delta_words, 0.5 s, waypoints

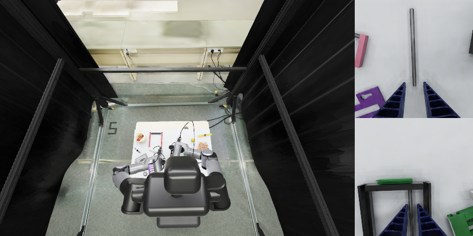R 20 1425 304, 4 97 26, 99 0 -17, 16. L -147 1421 199, 2 97 26, 100 0 -6, 28. Camera 1440, 1 91 42, 100 -1 0

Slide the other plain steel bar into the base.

R right 0 tipaway 0 close 1 L down 7 away 2 open 1
